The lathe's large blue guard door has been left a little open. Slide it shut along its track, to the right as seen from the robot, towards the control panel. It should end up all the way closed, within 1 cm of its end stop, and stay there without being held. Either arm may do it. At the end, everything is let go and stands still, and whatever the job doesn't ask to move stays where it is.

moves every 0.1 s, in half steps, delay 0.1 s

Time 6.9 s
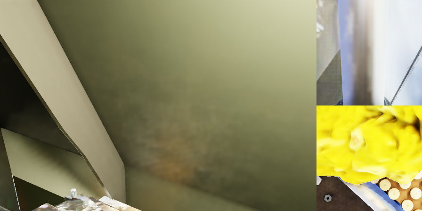C524 R479632550453588490481500598094 L482576427415525453448478582019

L409496561500522512490
L409496561500522512490
L409496561500522512490
L409496561500522512490
L434496543500522512540
L458498528500522512540
L488502511501522510530
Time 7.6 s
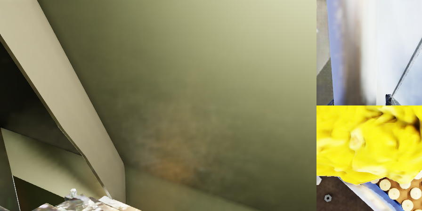C524 R479632550453588490481500598094 L479576428414523455450478584043

L519500493501514506500
L500500500500500500500
L500500500
L493492500
L493508496499496497500
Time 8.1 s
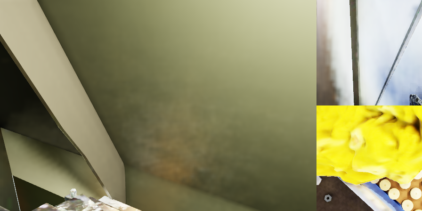C524 R479632550453588490481500598094 L478576429412522459454477586058

L493510496499496497500
L493510496499496497500
L493510496499496497500
L511508498
L530506498498498499500
L555498507497504501500
L575484512497508508500
L581472514497508512500
L560478507496504510500
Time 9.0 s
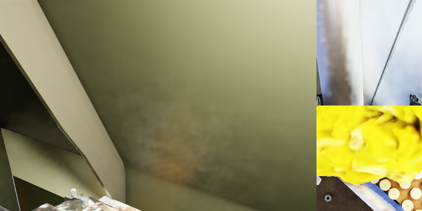C524 R479632550453588490481500598094 L484577431410522462457478588058

L542482505496502507500
L526494507496502502500
L524500511497504501500
L528496508496504502500
L533492504
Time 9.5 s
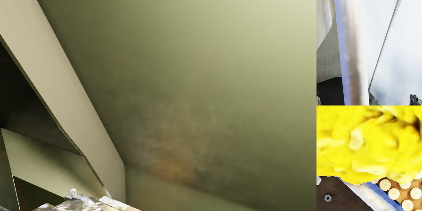C524 R479632550453588490481500598094 L491575434408518465462477590058

L531490503
L528492501498500503500
L523496501
L524498499497500501500
L520498499
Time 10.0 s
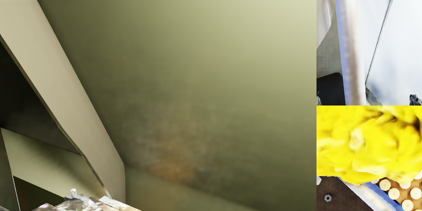C524 R479632550453588490481500598094 L495573435407516467464477591058

L515500495
L510504495
L509504496
L509504496
L509504496
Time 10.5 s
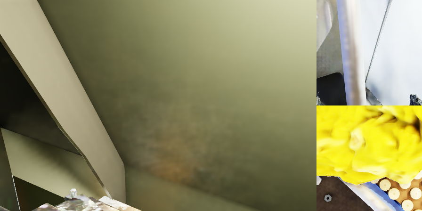C524 R479632550453588490481500598094 L496572436406515468465477591058

L507504497
L507504497
L504506498
L500506500
L500506500
